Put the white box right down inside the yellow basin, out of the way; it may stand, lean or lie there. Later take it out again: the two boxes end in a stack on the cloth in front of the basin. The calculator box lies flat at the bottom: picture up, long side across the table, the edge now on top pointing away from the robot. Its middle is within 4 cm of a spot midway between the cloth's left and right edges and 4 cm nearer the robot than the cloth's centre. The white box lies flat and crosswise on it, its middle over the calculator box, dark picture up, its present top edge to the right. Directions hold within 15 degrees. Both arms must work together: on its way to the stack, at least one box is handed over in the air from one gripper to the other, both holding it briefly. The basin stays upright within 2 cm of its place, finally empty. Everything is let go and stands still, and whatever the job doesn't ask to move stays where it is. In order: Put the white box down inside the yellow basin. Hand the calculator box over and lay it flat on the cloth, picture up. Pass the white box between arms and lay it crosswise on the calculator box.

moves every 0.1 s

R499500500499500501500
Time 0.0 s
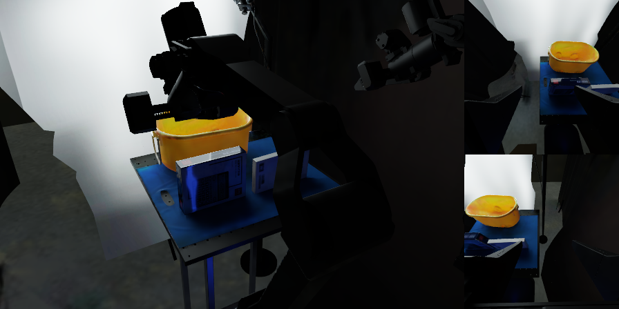C529 R583572464465563569589501545086 L472571408466562571590500544085

R497502502497501502500
R494503504493503504500
R491506506490505506500
R488507507487506509500
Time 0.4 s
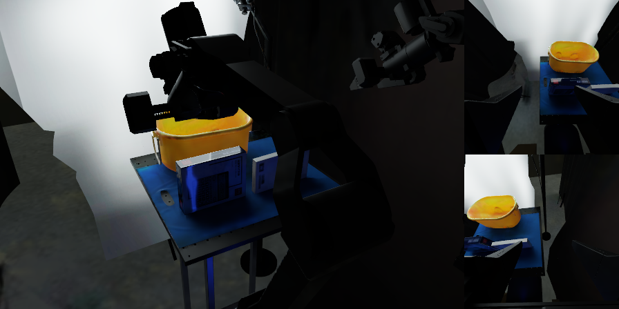C529 R581574466464568564591511539086 L472571408466562571590500544085

R485511508484508510500
R483512509481510511500
R481515509478512511500
R481517510477514511500
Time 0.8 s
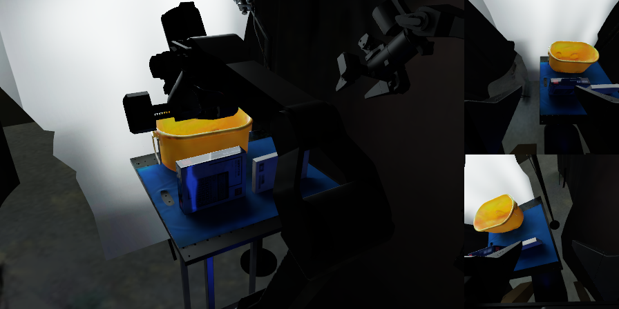C529 R574580470463578550593532519086 L472571408466562571590500544085

R480520510475515511500
R479522510474517510500
R479523509473519509500
R480525507473520507500
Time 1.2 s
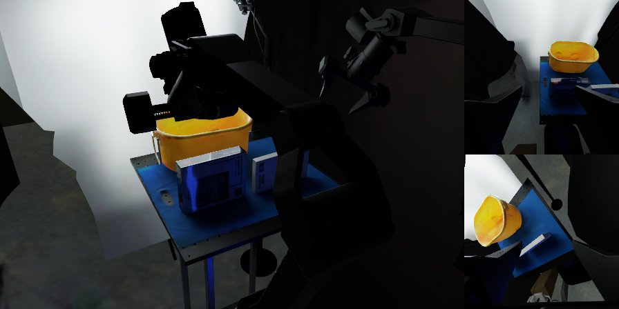C529 R566590474462588529588544481086 L472571408466562571590500544085

R481527506473520506500
R481527505473521505500
R482527504474521503500
R484526502475520502500
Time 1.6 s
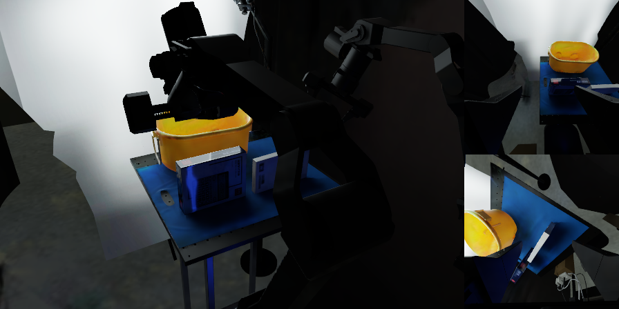C529 R559601476463593507574534442086 L472571408466562571590500544085

R486525501477519501500
R487524500479518500500
R489521499481517498500
R491518499484515498500
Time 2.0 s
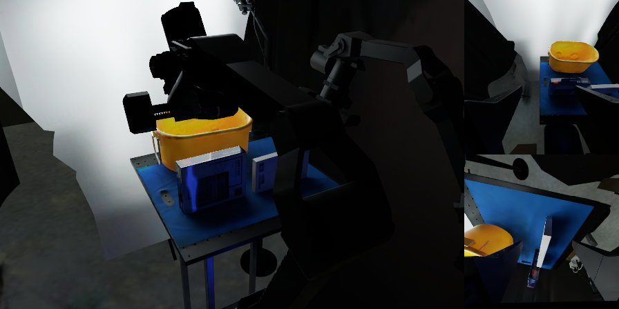C529 R555611476464593490557513419086 L472571408466562571590500544085

R493514499488512498500
R495511499491508499500
R497506499494505500500
R498501500
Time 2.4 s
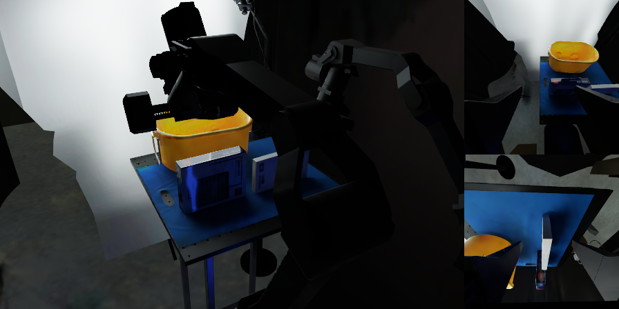C529 R553615476464592483548503412086 L472571408466562571590500544085

hold
hold
hold
hold
R498504499500500500495 L500503505500495496500
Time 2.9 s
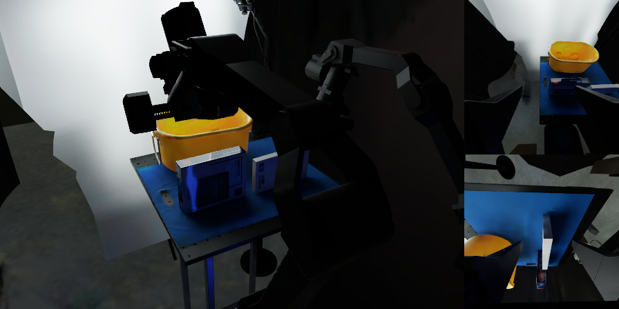C529 R553615476464592483548503412084 L472571409466562570590499544085

R497508498500500499495 L500506510500489493500
R498507499 L500505508500491494500
R497507498500500500496 L499505507500490495500
R496509498500500500494 L500506510500489493500
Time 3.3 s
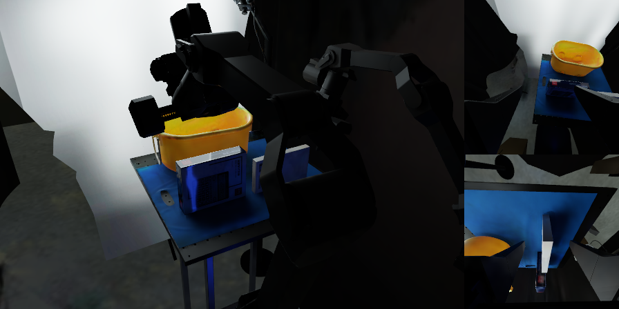C529 R552618475465592483548502412074 L473574412462566565583492556085

R498507499 L501505509500491494500
R497506499500500500496 L500505508501491495500
R496508498500500500493 L501506510501490494500
R497507498 L501506508500492495500
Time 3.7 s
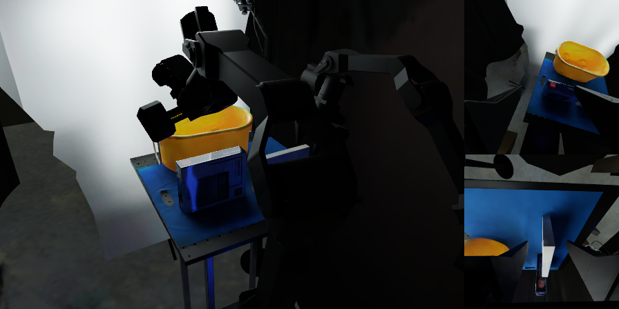C529 R551621474465592483548502412067 L473577416459569560573485567085

R497507498500500500496 L501506507500491495500
R497508498500500500493 L501507509500489494500
R498507499 L501506508500492495500
R497507499500500500496 L501506507500492495500
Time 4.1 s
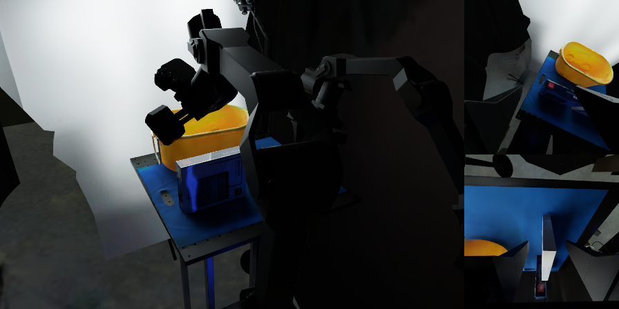C529 R550624474465592483548502412060 L474579419457572555563481575085

R496508498500500500493 L501507509500490494500
R498507498 L501505508501491495500
R498506499500500500496 L501506507501491495500
R497507499500500500494 L501507509501490494500
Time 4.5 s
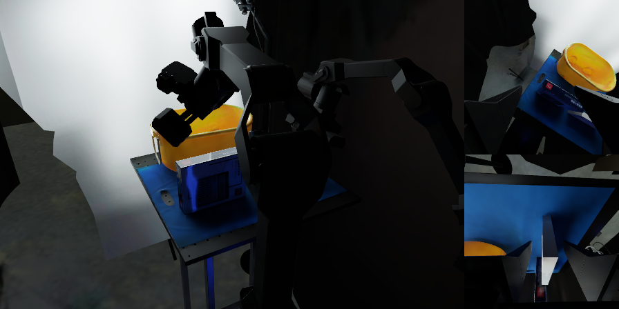C529 R549627473465592483548502412049 L474582422456575549551476582085

R498505499 L501505508500492496500
R499503500500500500460 L502506507500492496500
R499502500500500499460 L502508509500490495500
R499501500500500500466 L502506507501492495500
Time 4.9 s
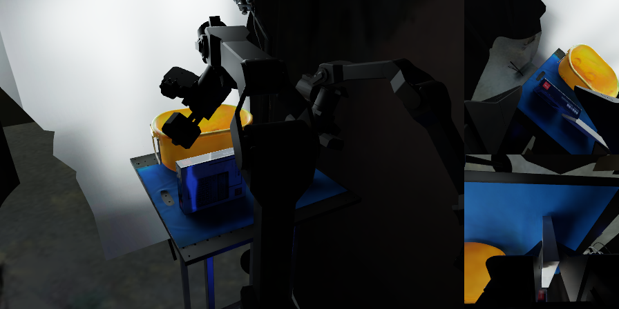C529 R548628473465592483548502412015 L475585426455578544538472588085

R500500500500500500485 L502506507501492495500
R500501500500500500487 L502508508501489495500
R500500500500500500488 L502506506500491496500
R500500500500500500488 L502506507500492496500
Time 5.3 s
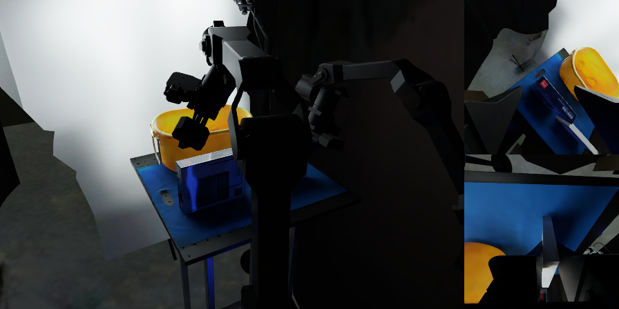C529 R548628473465592483548502412012 L476587428455580539526470592085

L502508509500491495500
L501506506501492496500
L502506506501491496500
L503508508501490495500
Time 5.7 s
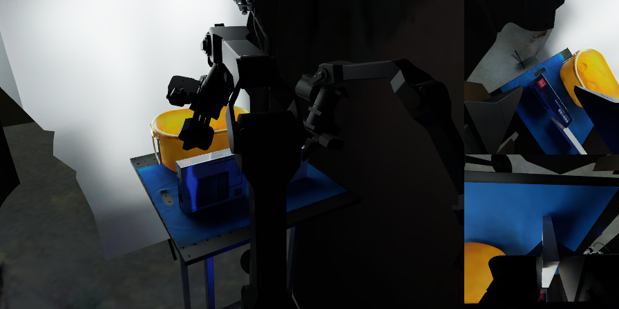C529 R548628473465592483548502412012 L477590431455583534513468594085

L502506506500492496500
R501495502502499499490 L502507506500492496500
R501490504505498499490 L503508508501490495500
R500491504505498500490 L503506506501492496500
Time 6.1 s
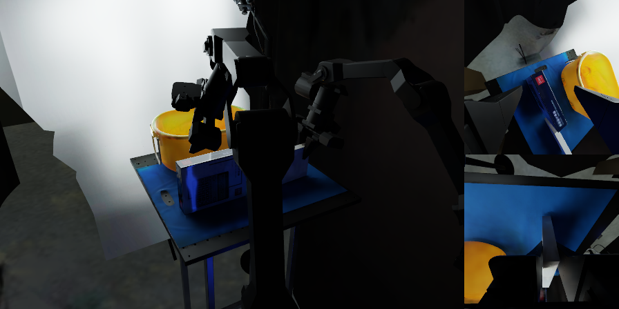C529 R548627474467593485549504413012 L478593434457586528498467595085

R500490504505498501490 L504507507501492497500
R500488505506497500490 L504509508500490496500
R499489504505498500490 L503507506500492497500
R499488504506498500490 L502506505501492497500
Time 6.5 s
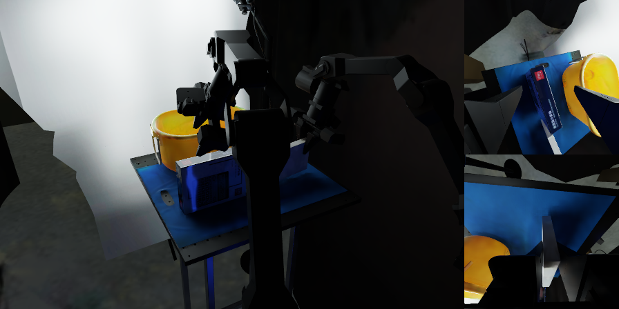C529 R549624475467594490552509415013 L480596437457587524486468594085

R499488504506497500490 L503507507501491497500
R499485506508496501490 L504508508501490496500
R498484507508496501490 L504508507500491497500
R498484506508497500490 L503506505500493498500
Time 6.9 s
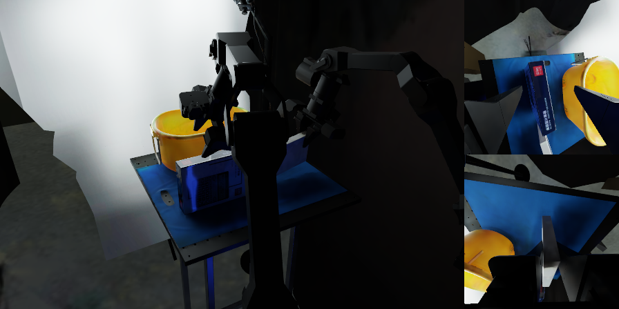C529 R548619478468595498556517419013 L481599439458589519472468591085

R498484506508497500490 L503505504501493498500
R497485505508496500490 L503504503501494499500
R497484506508496501490 L502505503500495499500
R497484506508497501490 L502503503500496499500
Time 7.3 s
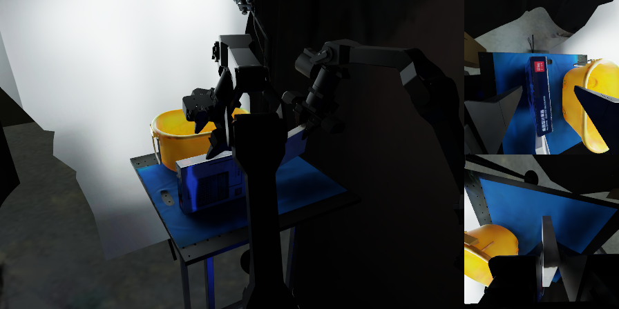C529 R547614480468595506560525424013 L482602441459590516465468588085

R497484505508497500490 L502503502500497499500
R498489503505498500490
R498490503505498501490 L500501501501498500500
R499490503505498501490 L500501502
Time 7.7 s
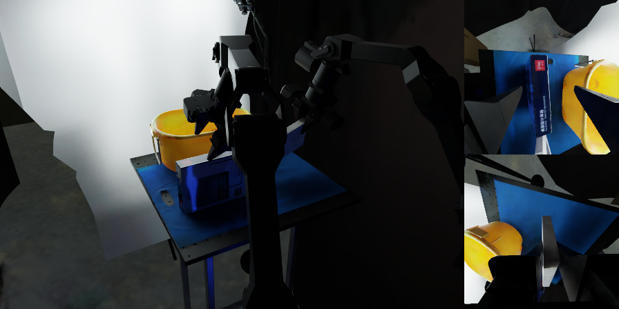C529 R547610481468594512562530428013 L483602441459590515462468587085

R499489504505498500490 L501501501500498499500
R498489503505498500490 L500501501
R498489502505498501490 L500501501
R498490502505498501490
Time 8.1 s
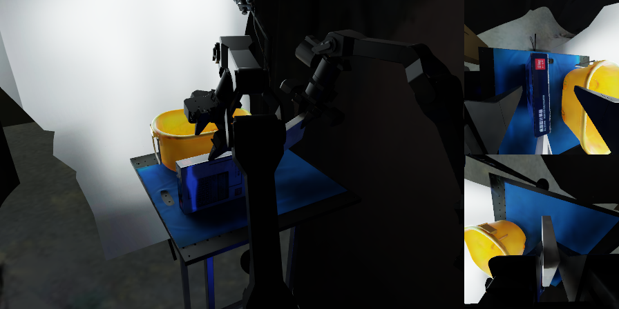C529 R546607483467593517564535431013 L483603441459590514460468586085

R498491502505498501490 L500501501500499500500
R499492502504498500490
R499492501503499500490 L501500501500499500500
R499492501503499501490
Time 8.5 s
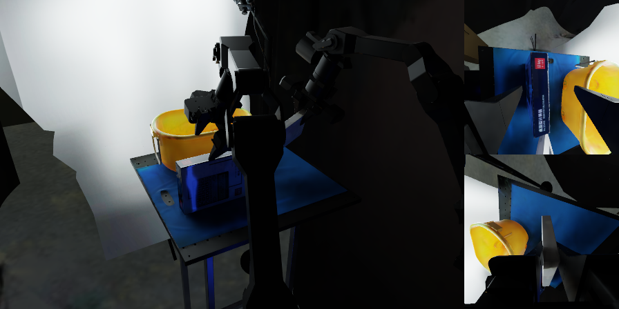C529 R546604483467592520565538434013 L483603442459590514459468586085

R499493501503499501490 L501501501500499500500
R499493502504499500490
R499493502504499500490 L500501500500499500500
R499493501503499500490
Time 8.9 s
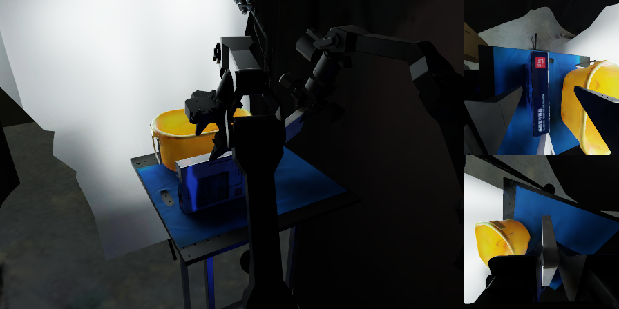C529 R545603484467591523566540437013 L483603442459590514459468585085

R499492501503499501490 L500501500500498500500
R499492501503498501490
R499493501503498501490
R498494501503499500490 L500501501
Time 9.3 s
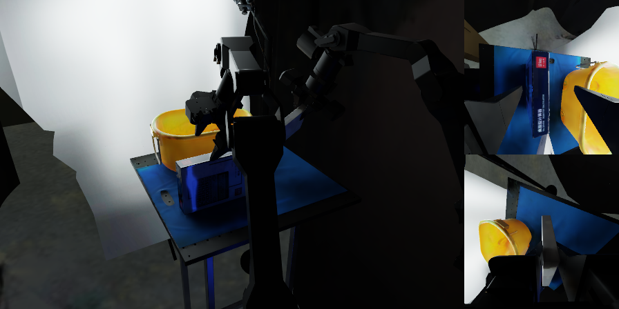C529 R545601484466591526568542440013 L483603442459590513457468585085

R499493501503499500490
R499494501 L500501500500499499500
R500495501
R500496500
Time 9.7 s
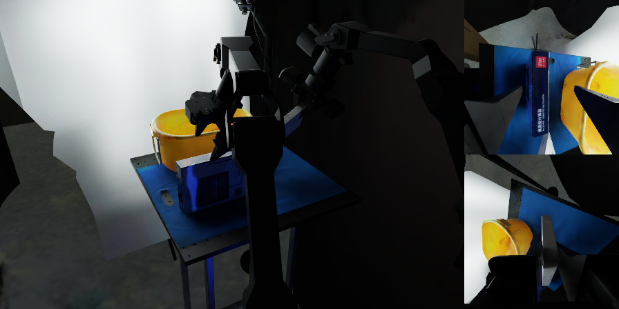C529 R545600485466590527568543441013 L484604442460591513457469585085

R499498500
R499498500
R500498500
R499498500
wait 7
R500494500503499501490 L499505500499500500500
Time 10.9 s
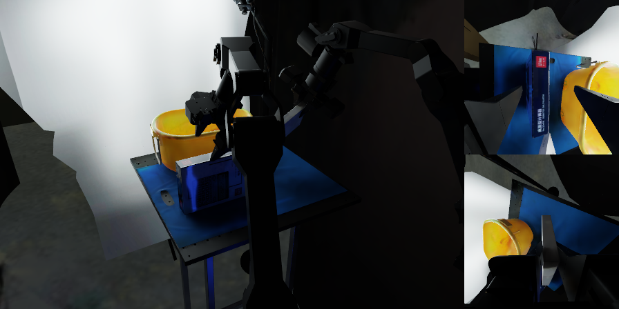C529 R545599485466590528568544441013 L484604442460591513457469585085

R501489500506498500490 L497510498497500499500
R500485500508498500490 L496513497496500498491
R500485501508498500490 L496514497497500498491
R500485501507498500490 L496514498496500498500
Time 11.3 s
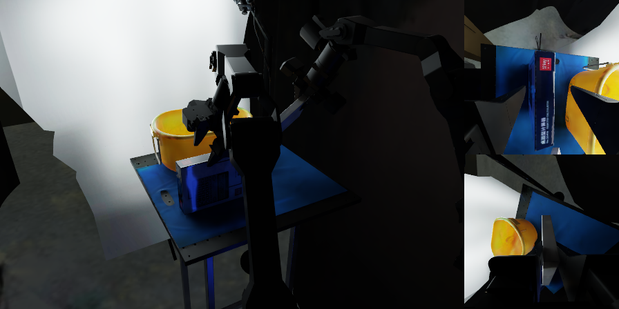C529 R545593485464586536570550448013 L482609441462592508455474586076

R501487501507498500490 L496513498496500498500
R500487500507498500490 L496511498497500498500
R500486500507497500490 L496512497497500498500
R500485501507497500490 L496514498497500498491
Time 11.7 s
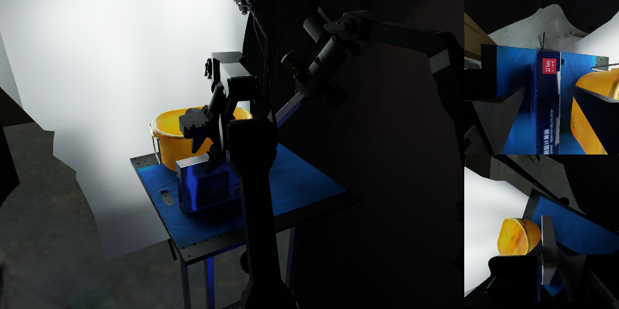C529 R545587485463583542571555456013 L481614440464593504455479587072

R500486501508498500490 L496514497496500498491
R499485501508498500490 L496515497496500498500
R499487501508498500490 L496513497496500498500
R500487502508498500490 L497511498497500498500
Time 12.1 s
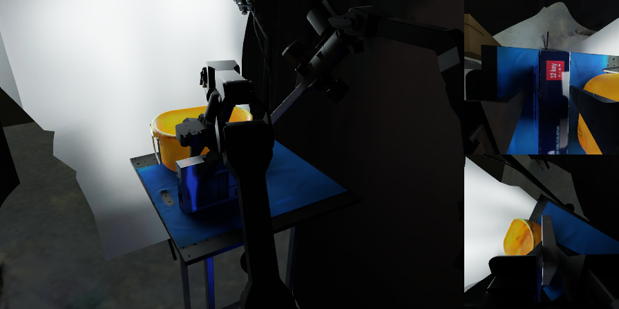C529 R544582486461578550573559465012 L479619439467594499454485588068

R499486501508498500490 L497511498497500498500
R498486501508497500490 L497507498498500499460
R498486502508497500490 L499505499498500500460
R497487503508498500490 L499502500499500500460
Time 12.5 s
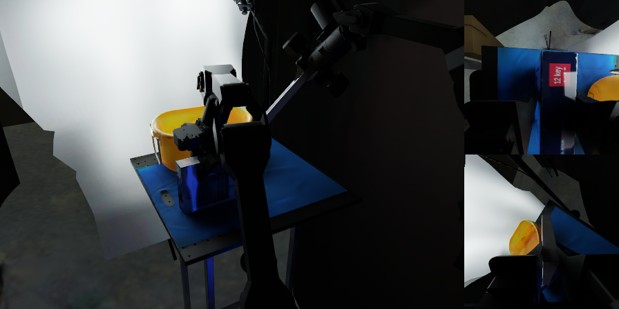C529 R544576487459572556574563475012 L478621438468595497454488588031

R496486503508498500490 L500501500500500500467
R495486504509498500490 L500500500500500500472
R494487505509497500490 L500501500500500500472
R494488506509498500490 L500500501500500500472
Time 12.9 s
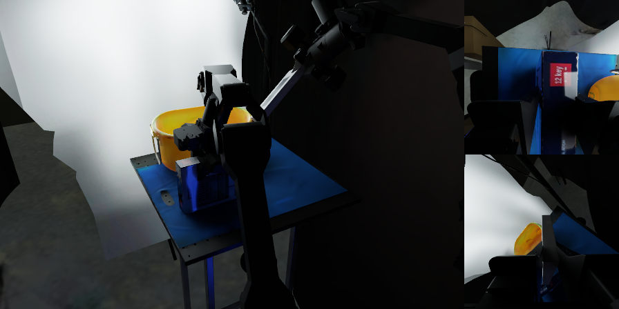C529 R541571488456564563574565485012 L478621438468595497454488588029

R493490506509498499490
R491492507508498499490 L500495499501502500490
R490493507508498499490 L501489498503503499490
R489494508508498500490 L502486498503504499490
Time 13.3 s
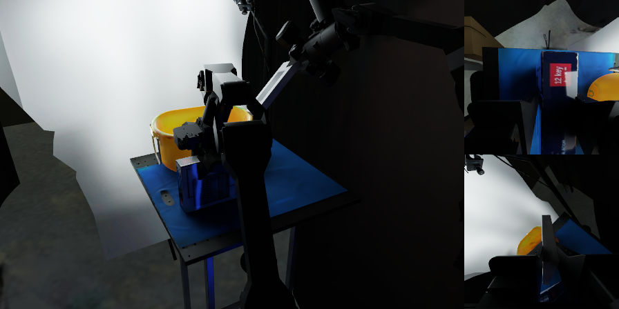C529 R538568491454557568575566495012 L479619438469595499456487589028

R488496508508498499490 L502484498503505499490
R487497508507498499490 L502485498503505499490
R489497508507499499490 L503486498503504499490
R489498508506499499490 L503486497503504499490
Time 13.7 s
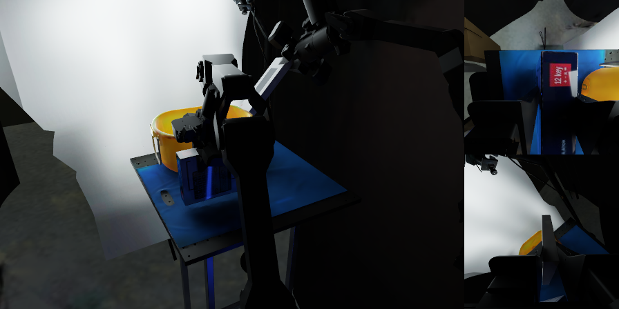C529 R533567494453551572576565503012 L480614437471595505462484591028

R488499508506499499490 L503485497503505499490
R487499508506498499490 L503484497503505499490
R489499508506498499490 L503486497503504499490
R488499508506499499490 L503486496503504499490
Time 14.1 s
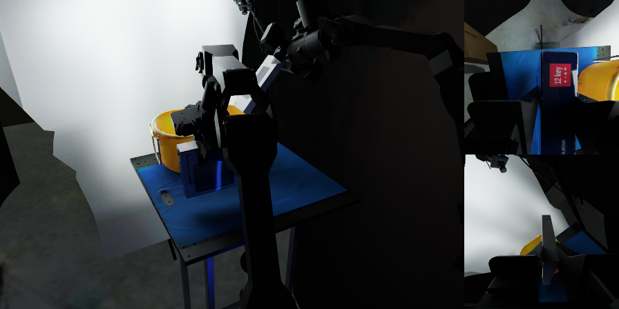C529 R528567498452546575577563511012 L481608436473596510467481592028

R488500508505499499490 L503486496503505499490
R487501508505499499490 L504485496503505499490
R489502507505499499490 L503486496503504499490
R489502507505499499490 L503487496503504499490
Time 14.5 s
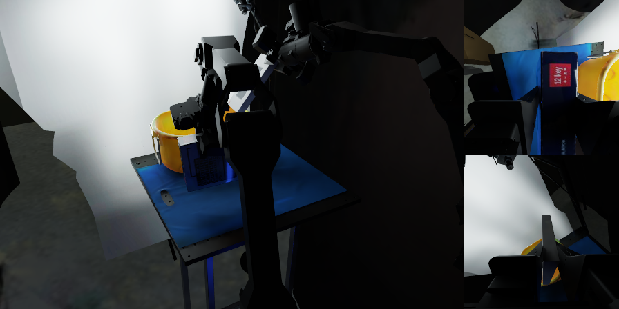C529 R523568501451541577577561517012 L482603434475596515472478593028

R488503507505498498490 L504486496503504500490
R487504507505498498490 L504485495504505500490
R488504507505499498490 L503486496503504499490
R489504506504499498490 L504487496503504499490
